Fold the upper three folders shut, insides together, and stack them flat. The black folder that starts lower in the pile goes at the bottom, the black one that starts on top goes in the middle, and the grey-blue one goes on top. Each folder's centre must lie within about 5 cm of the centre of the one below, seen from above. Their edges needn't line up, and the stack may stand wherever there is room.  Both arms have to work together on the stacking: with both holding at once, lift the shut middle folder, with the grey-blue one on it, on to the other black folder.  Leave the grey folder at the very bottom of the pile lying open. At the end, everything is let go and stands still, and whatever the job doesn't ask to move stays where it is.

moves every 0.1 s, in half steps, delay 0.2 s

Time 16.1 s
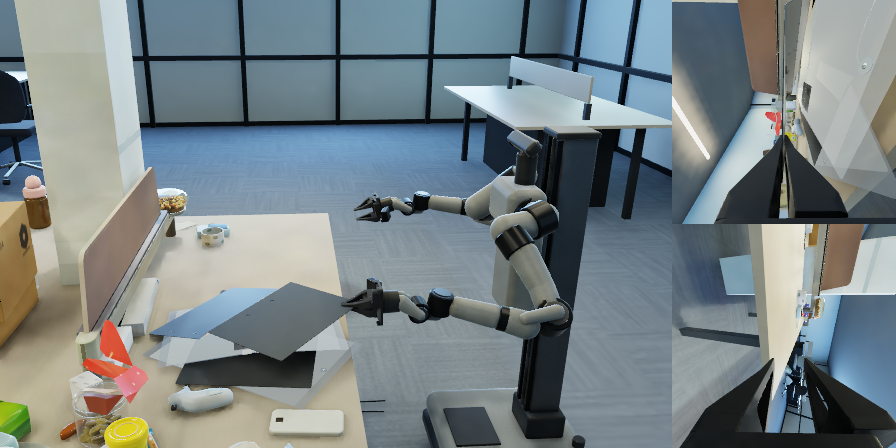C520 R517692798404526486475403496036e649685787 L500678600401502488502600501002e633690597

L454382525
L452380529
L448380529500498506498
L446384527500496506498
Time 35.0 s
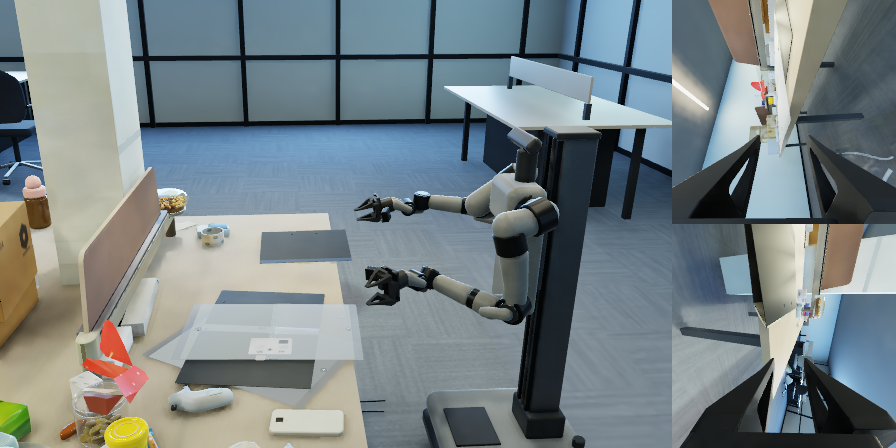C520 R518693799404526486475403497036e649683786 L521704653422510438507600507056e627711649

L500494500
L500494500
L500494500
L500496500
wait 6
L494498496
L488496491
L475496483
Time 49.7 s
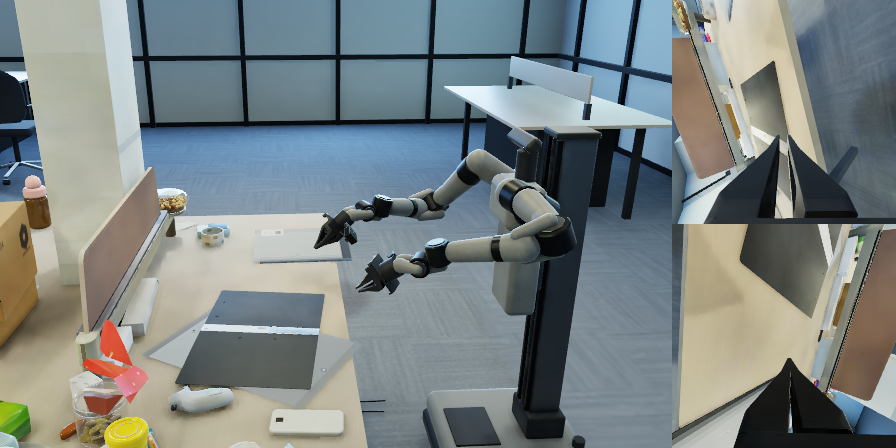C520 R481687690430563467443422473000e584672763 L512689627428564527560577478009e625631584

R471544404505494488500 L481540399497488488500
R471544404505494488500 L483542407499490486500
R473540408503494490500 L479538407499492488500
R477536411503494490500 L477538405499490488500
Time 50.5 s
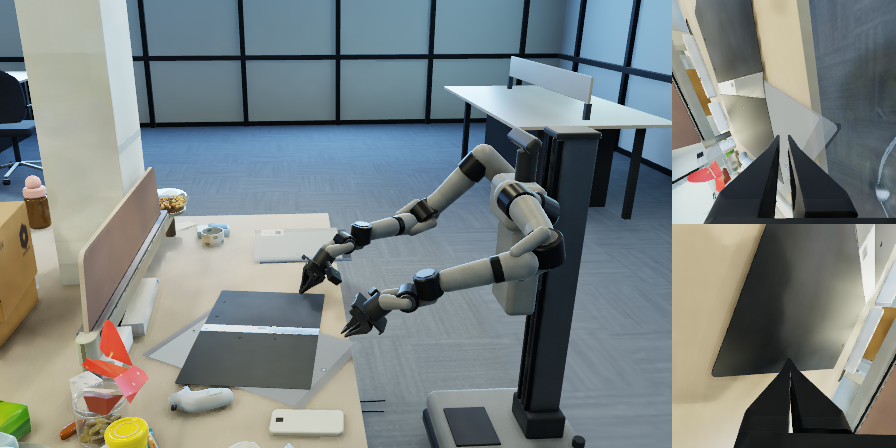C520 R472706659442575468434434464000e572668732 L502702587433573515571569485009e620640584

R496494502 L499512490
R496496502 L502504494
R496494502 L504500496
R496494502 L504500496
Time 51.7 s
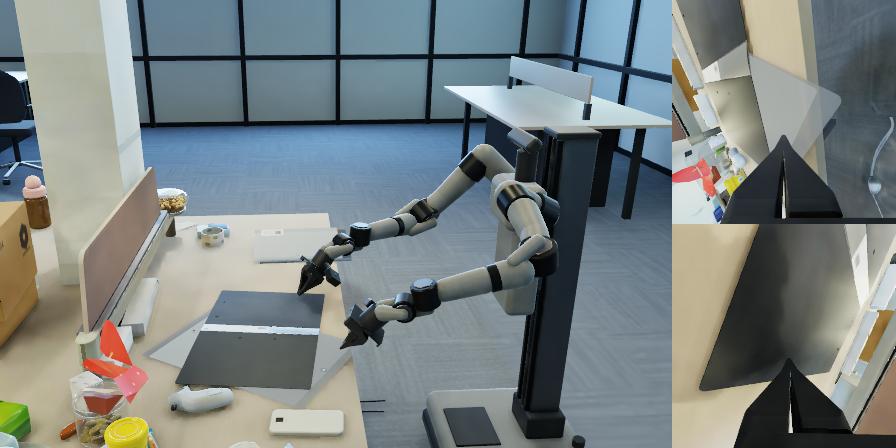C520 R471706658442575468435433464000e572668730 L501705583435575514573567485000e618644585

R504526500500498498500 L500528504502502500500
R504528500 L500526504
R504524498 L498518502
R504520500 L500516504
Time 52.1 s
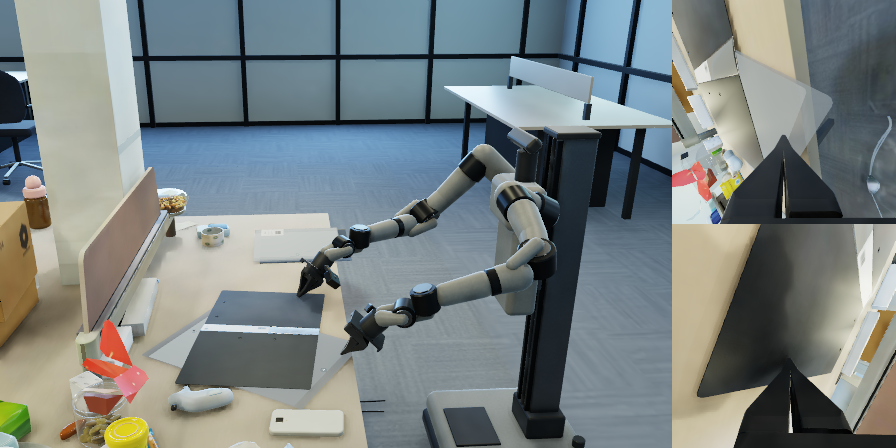C520 R471709659441574467435433464000e572668729 L501709582435575514574566485000e617646585

R506520500 L502514504
R506520502 L504514504
R506518504 L504514504
R506518504 L504514504
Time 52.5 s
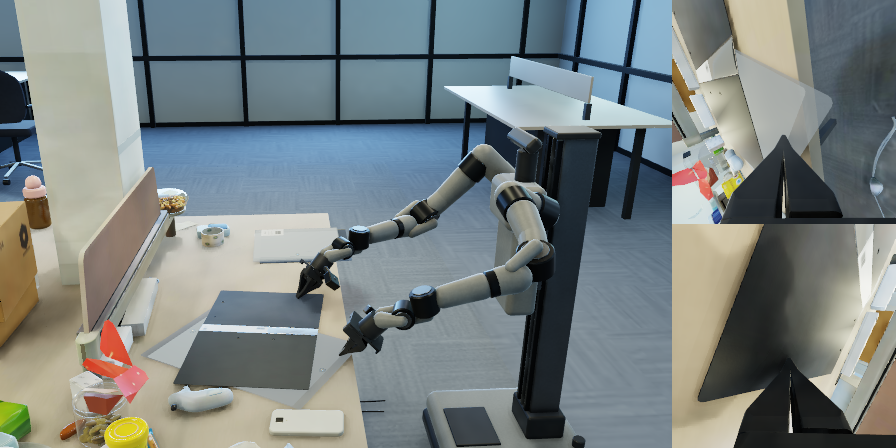C520 R470709658441573467436432464000e572668729 L501709582435574514573567485000e617647585

R506516504 L504514504
R506516504 L506514504
R506514502 L506514504
R506514502 L506514504
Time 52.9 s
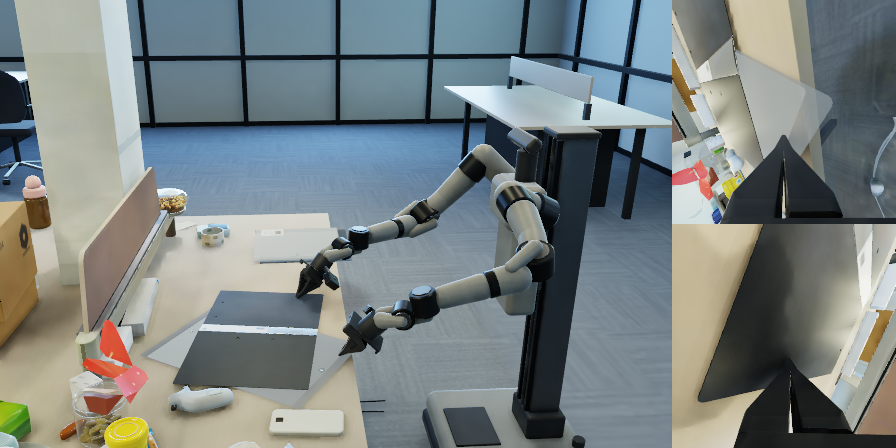C520 R470709658441573467436432465000e572669729 L500709582434574514572567485000e617647585

R506512502 L506512504
R506512502 L506514504
R506512502 L506512504
R506512502 L506512504
R506512500 L506512504
R506512502 L506512504
R506512502 L506512504
R506512500 L506512504
R510512501 L506512504
R516514503 L506512504
R534514504 L506512504
R548514507 L506512504
R556516509500502494500 L506512504
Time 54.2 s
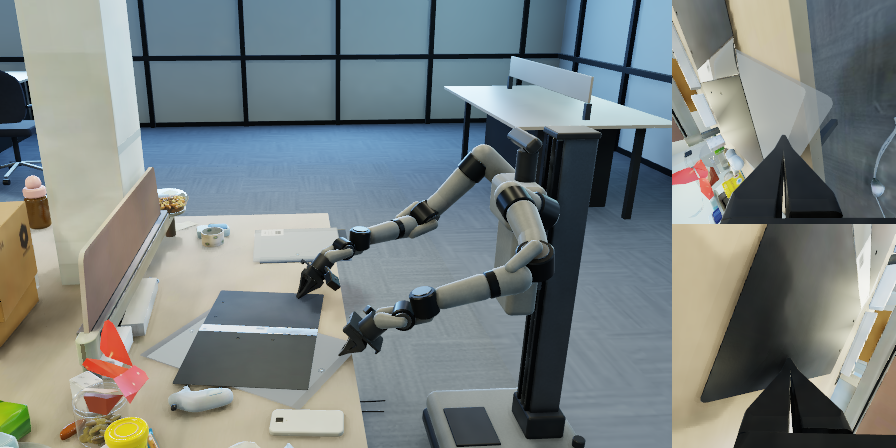C520 R472709658440573467437431465000e573670731 L500709582434574514572568485000e617647585

R555514511500502494500 L506512504
R557514511502500494500 L506512504
R557514511502500494500 L506512504
R558514509 L506512504
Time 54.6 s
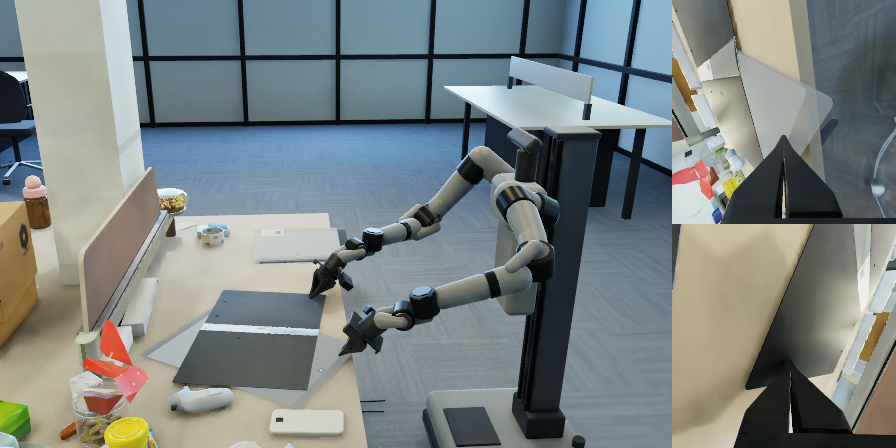C520 R482709658440573466436431465000e576675738 L500709582434574514572568485000e617647585

R558514509 L506512504
R560514509 L506512504
R557514511 L506512504
R555514511 L506512504
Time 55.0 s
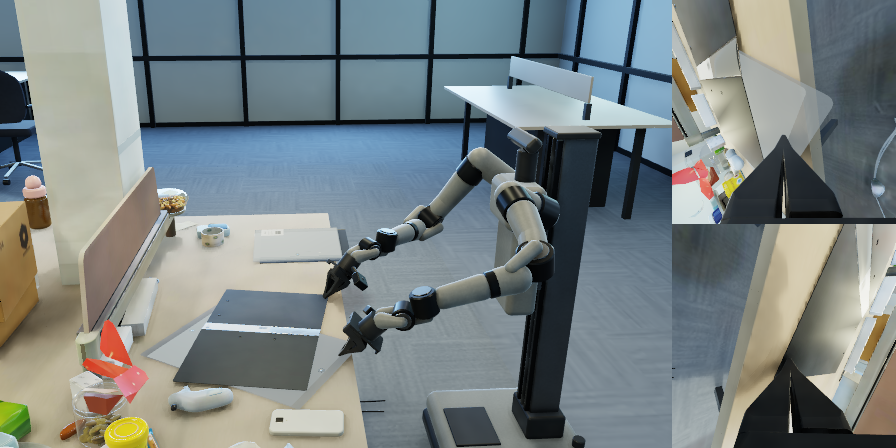C520 R493709659440573466436431465000e580677744 L500709582434574514572568485000e617647585

R551510511 L506512504
R542508508 L506512504
R530508508 L506512504
R518500507500500498500 L506512504
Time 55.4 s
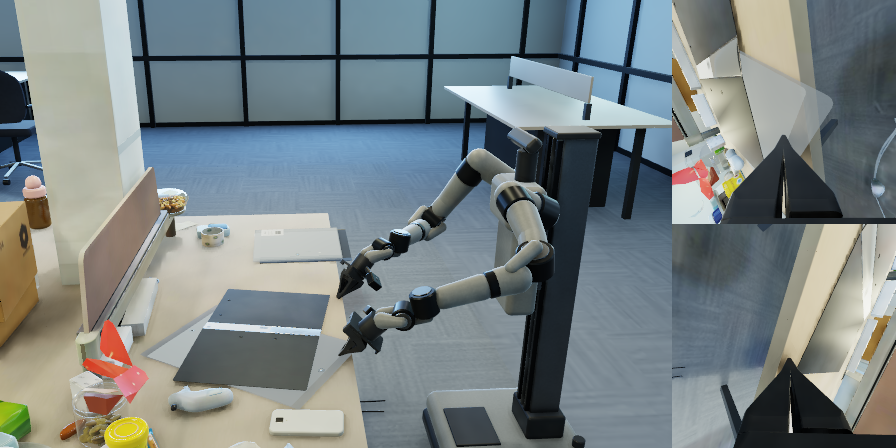C520 R502710660440573467436432465000e582679748 L500709582434574514572568485000e617647585

R512490505500500502500 L506512504
R514472505495500510514 L506512504
R518456505489500517506 L506512504
R528452508484502529509 L506512504
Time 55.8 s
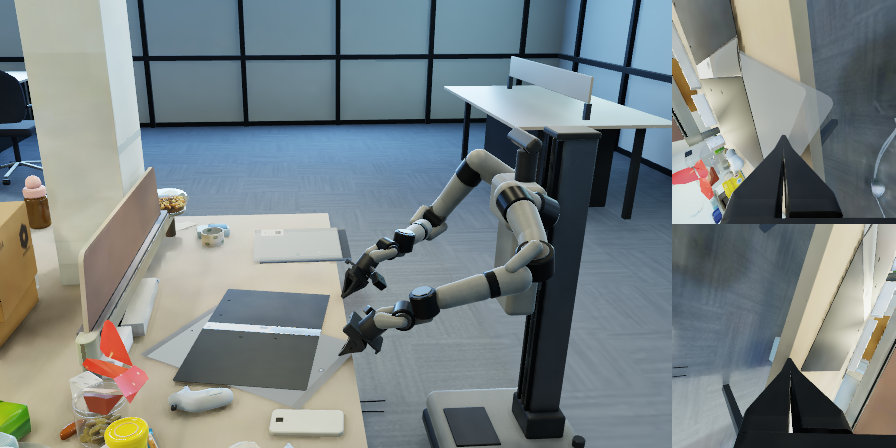C520 R505709661440572466437431465001e585680751 L500709582434574514572568485000e617647585

R537462512482504535500 L506512504
R545474513482504533513 L506512504
R543474516482504533510e538516532 L506512504
R541472514480504535514 L506512504
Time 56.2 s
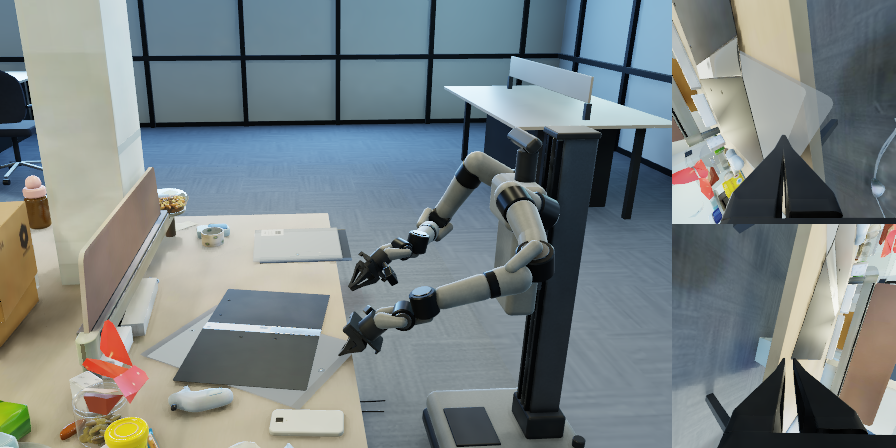C520 R512702662425553460453415475013e591684757 L500709582434574514572568485000e617647585

R539476516482504535510 L506512504
R535496516482504533508 L506512504
R531508514482504533500 L506512504
R525524511484504531500 L506512504
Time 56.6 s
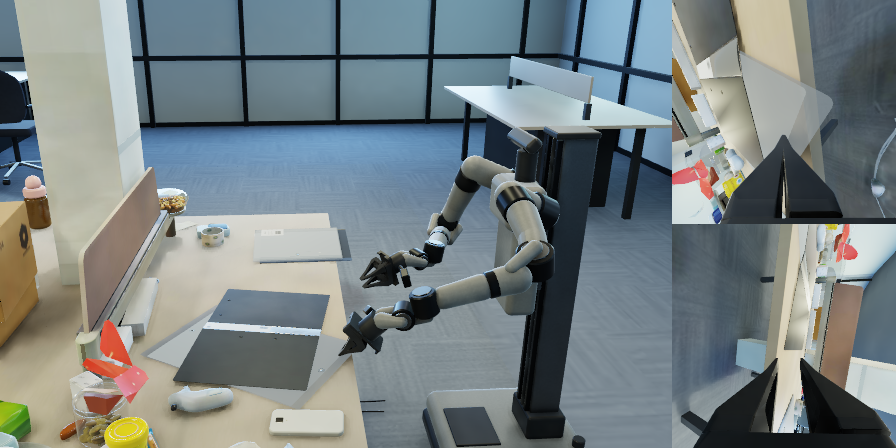C520 R520699664414527456476404488028e600689761 L500709582434574514572568485000e617647585

R522538509484504531500 L506512504
R514526507489504523500 L506512504
R506508504491502514500 L506512504
R500484500493500510500 L506512504
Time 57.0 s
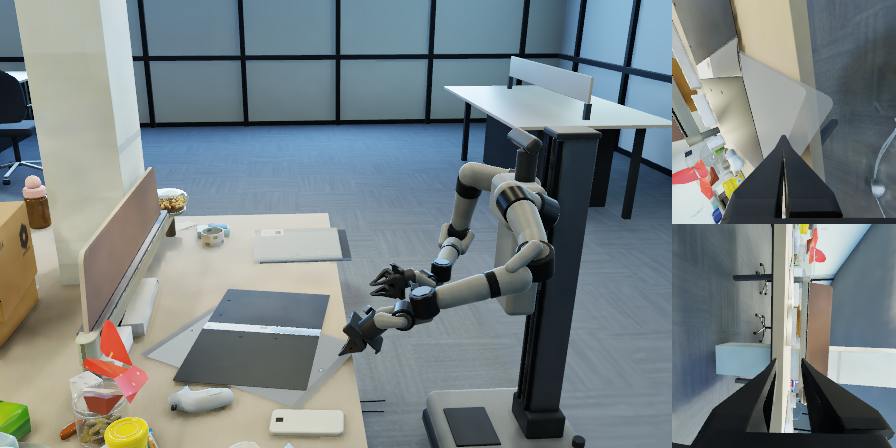C520 R526710667410507457494400497029e608696760 L500709582434574514572568485000e617647585

R494484502498502506500 L506512504
R496486500 L506512504
R496486500 L506512504
R494484502 L506512504
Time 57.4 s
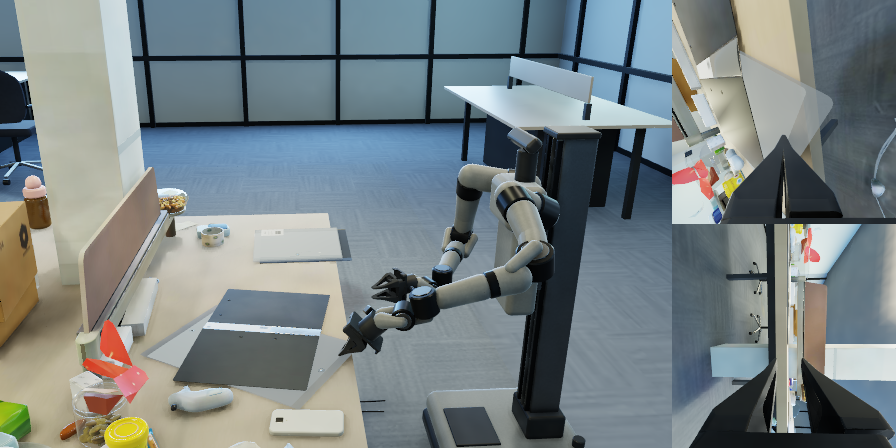C520 R526709666410502457498400499029e610698759 L500709582434574514572568485000e617647585

R494486502 L506512504
R496488500 L506512504
R498490500 L506512504
R498492500 L506512504
R498494500 L506512504
R500494500 L506512504
R500496500 L506512504
L506512504
L506512504
R498490500502500494500 L506512504
R494482500505500488500 L506512504
R486466501509500478491 L506512504
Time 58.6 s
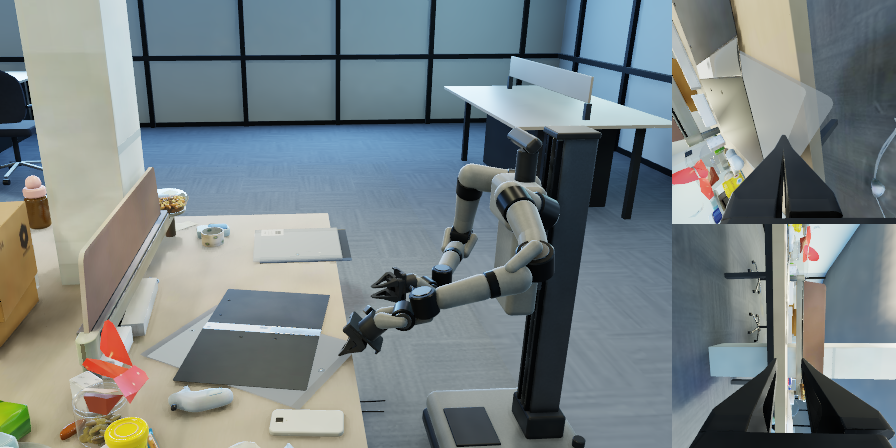C520 R525707667409503458497400499029e609697759 L500709582434574514572568485000e617647585

R484462501516498469491 L506512504
R472456498518498467485 L506512504
R462460498518500467490 L506512504
R448480493514498467493 L506512504
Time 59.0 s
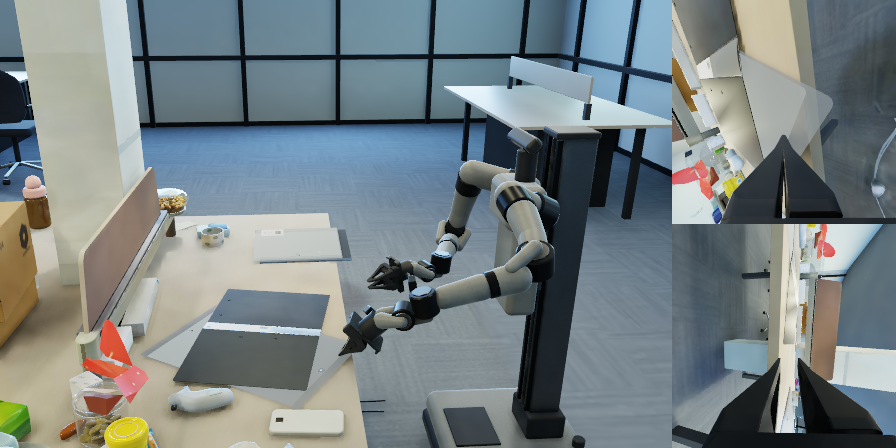C520 R521699667412523459479403490015e602691761 L500709582434574514572568485000e617647585

R437488486512496473500 L506512504
R421500483513496475500 L506512504
R417516479514494473500 L506512504
R411514479511494475500 L506512504
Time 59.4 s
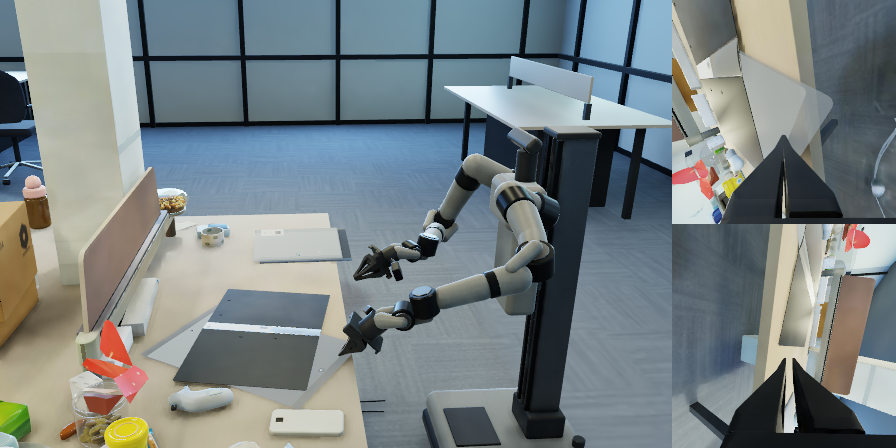C520 R509697665420545461459411480007e591684758 L500709582434574514572568485000e617647585

R411514477511494475500 L506512504
R413514475512494473500 L506512504
R413512473512494473500 L506512504
R417510473511494475492 L506512504
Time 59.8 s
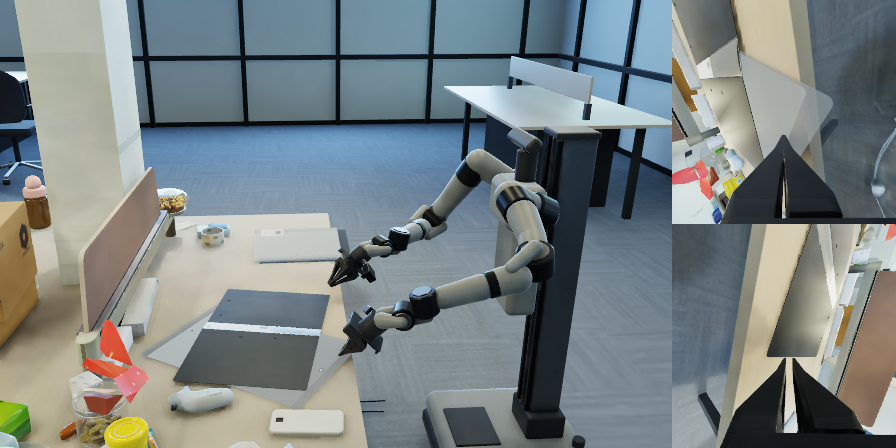C520 R489702662430562464445422471007e581677747 L500709582434574514572568485000e617647585

R423512474511494475492 L506512504
R455522477505496484500 L506512504
R487528481500498494500 L506512504
R505534486 L506512504
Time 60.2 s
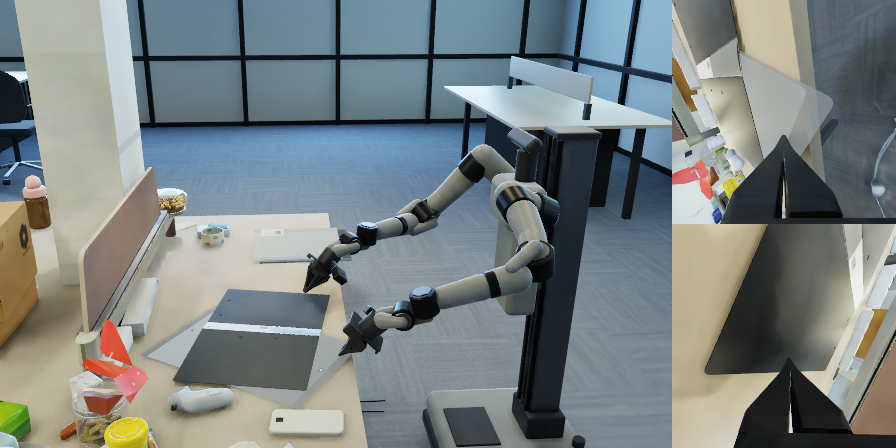C520 R472704660441574468435433465000e573670735 L500709582434574514572568485000e617647585

R504538500 L506512504
R504528500 L506512504
R504524498 L506512504
R506526500 L506512504
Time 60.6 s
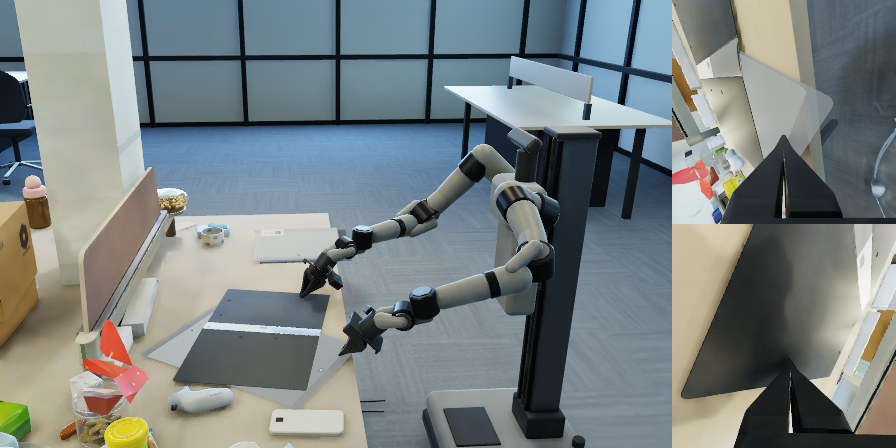C520 R472709658441574467435432465000e573669731 L500709582434574514572568485000e617647585

R506528502 L506512504
R512528503 L506512504
R518526503500500494500 L506512504
R530526498500500494500 L506512504
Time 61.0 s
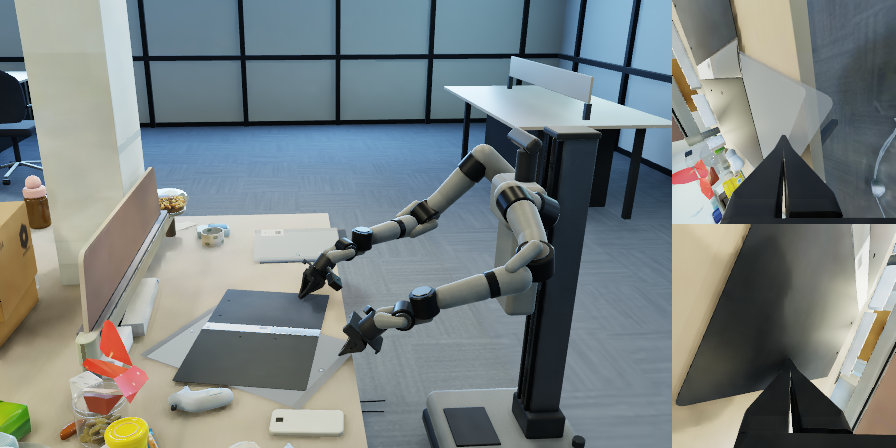C520 R472708658440572467437431465000e573669731 L500709582434573514572568485000e617647585

R540526498502500494500 L506512504
R544526499502498492500 L506512504
R542526500502500492500 L506512504
R532524502500500492500 L506512504
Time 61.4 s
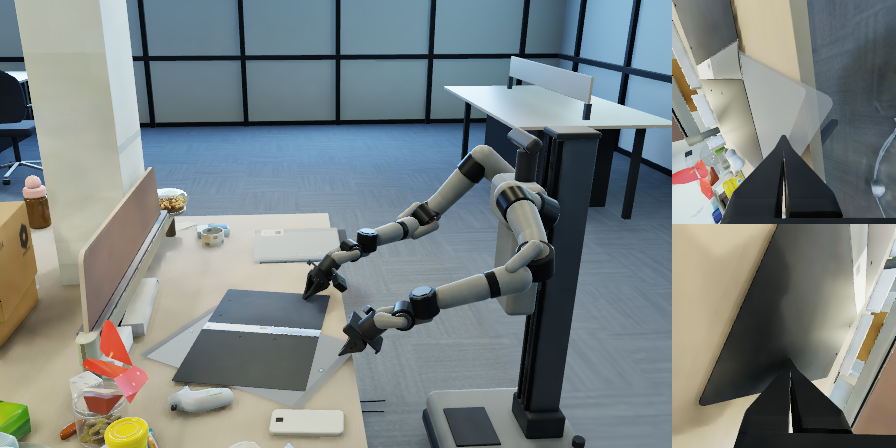C520 R477709656439572466438430465000e574671733 L500709582434573514572568485000e617647585

R524526503500500492500 L506512504
R516524505502500492500 L506512504
R514524505502500492500 L506512504
R514522505502500492500 L506512504
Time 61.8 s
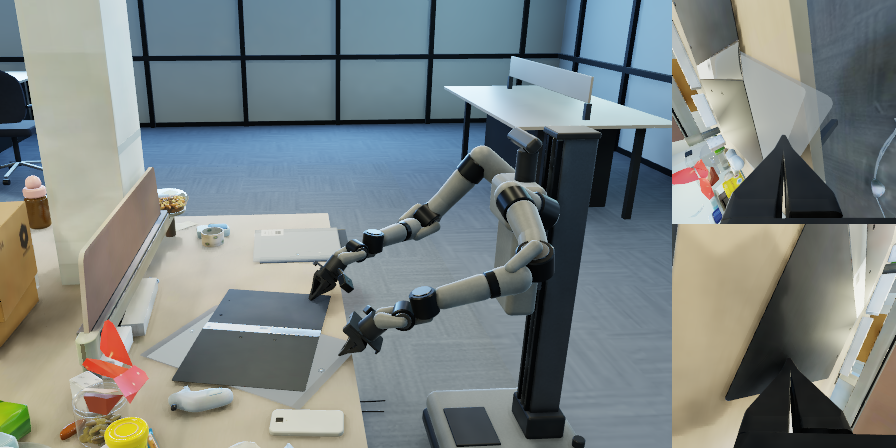C520 R480709655439572466437430465000e575673734 L500709582434573514572568485000e617647585

R514524505502500492500 L506512504
R512524505502500492500 L506512504
R512524505502500494500 L506512504
R512522505502500494500 L506512504
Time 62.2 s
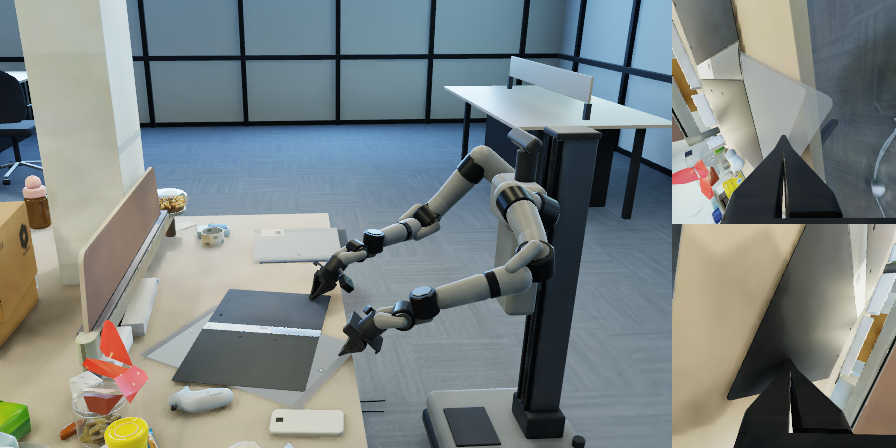C520 R480709655439572466437431465000e575673735 L500709582434573514572568485000e617647585

R512522505502498494500 L506512504
R510520505500500494500 L506512504
R508520504500500494500 L506512504
R508520504500500494500 L506512504
R508522504500500494500 L506512504
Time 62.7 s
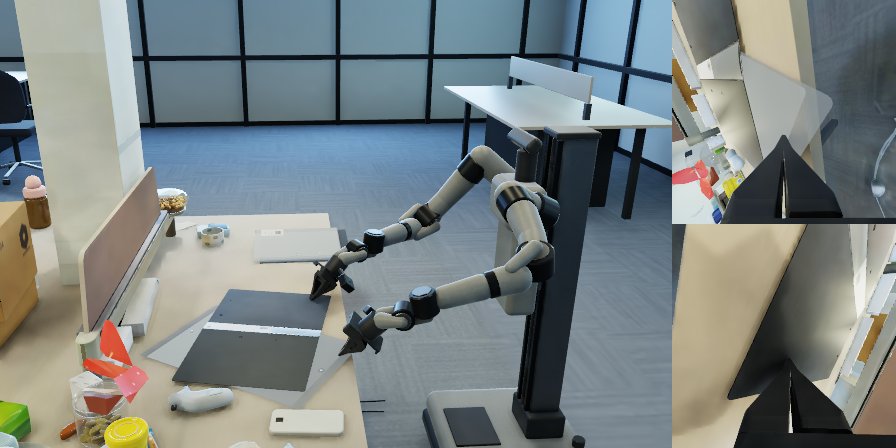C520 R480709655439572466437431465000e575673735 L500709582434573514572568485000e617647585

R508520504500500494500 L506512504
R508520504500500494500 L506512504
R508520504500500494500 L506512504
R508520504500500494500 L506512502
R508520504500500494500 L506512504
R508510504500500494500 L506512504
R508500504500500494500 L506512502
R514500503 L506512504
R516502501 L506512504
R524502495 L506512504
R535502490 L506512504
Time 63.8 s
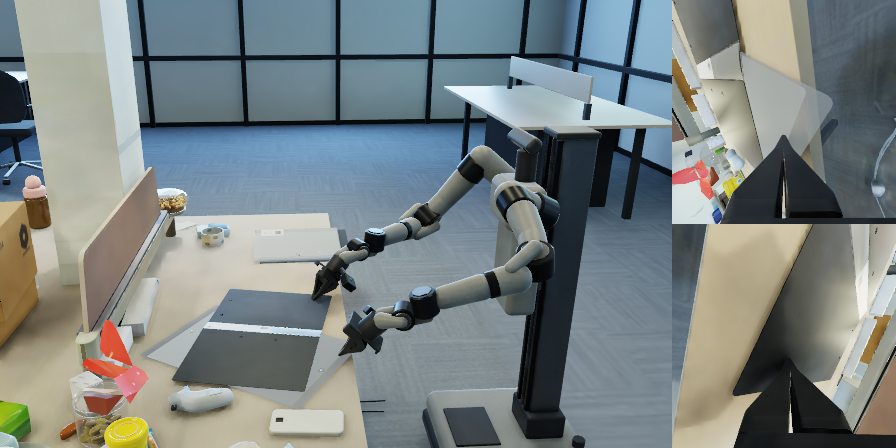C520 R482709655441574466435432465000e575673736 L500709582434573514572568485000e617647585

R529502490 L506512504
R518502495 L506512504
R508500500 L506512504
R504500500 L506512504
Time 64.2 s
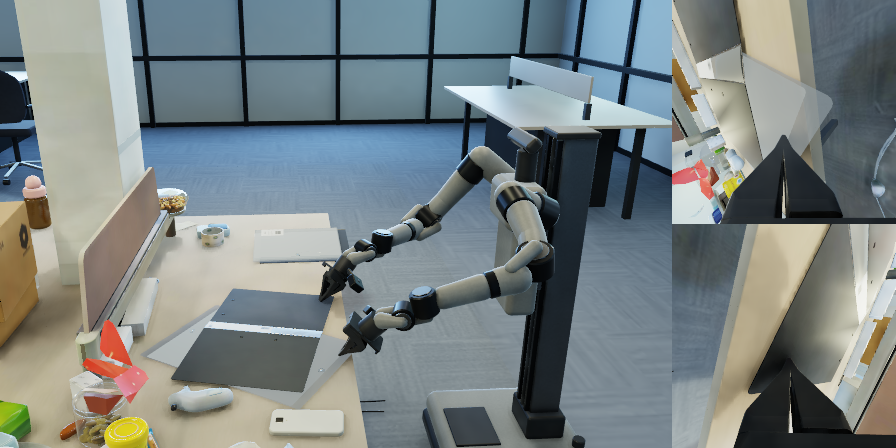C520 R488709654441574466435432465000e576674737 L500709582434573514572568485000e617647585

L506512504
L506512504
L506512504
L506512504
L506512504
L506512504
L506512504
L506512502
L506512504
L506512504
L506512504
R506492502 L506512504
R512484505500502504500 L506512504
R522468507495506510500 L506512504
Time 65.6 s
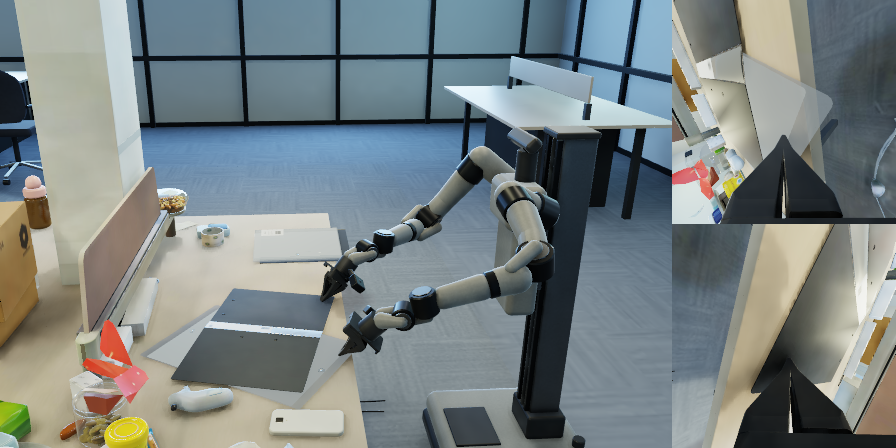C520 R489709654442574466435433465000e577675738 L500709582434573514572568485000e617647585

R530452508493508514500 L506512504
R543456512489512525514 L506512504
R553464515486516535510 L506512504
R565486518484518537518 L506512504
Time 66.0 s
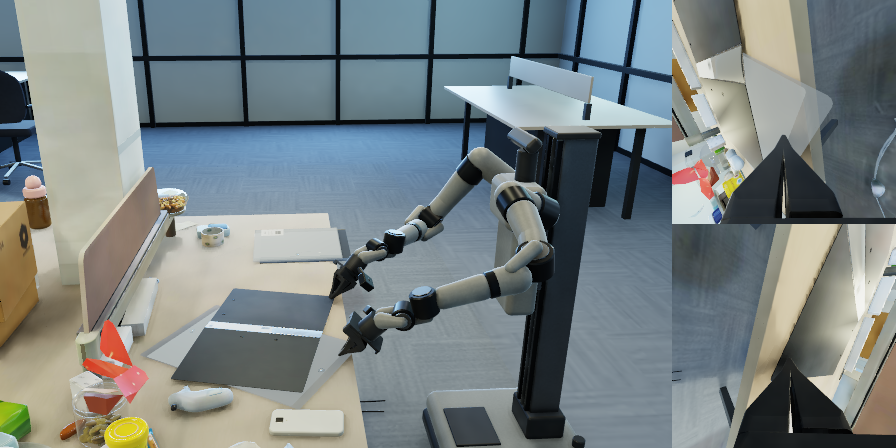C520 R497705656434568468438427471001e581679743 L500709582434573514572568485000e617647585

R561490523484520537510 L506512504
R545486519486518535518 L506512504
R531486512488516531513 L506512504
R510486509490512528520 L506512504
